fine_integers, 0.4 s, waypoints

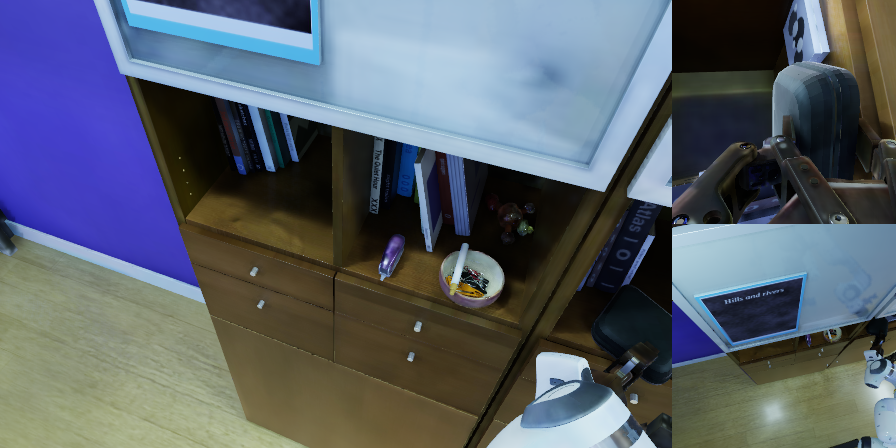R 726 -335 52, 79 -57 -22, -18 13 -97, 46. Camera 238 -19 756, 63 23 -74, 33 -94 0
72609,-33526,5188,-9544,18604,-14798,4609

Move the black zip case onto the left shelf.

59310,-32299,5800,-9260,18336,-15237,592
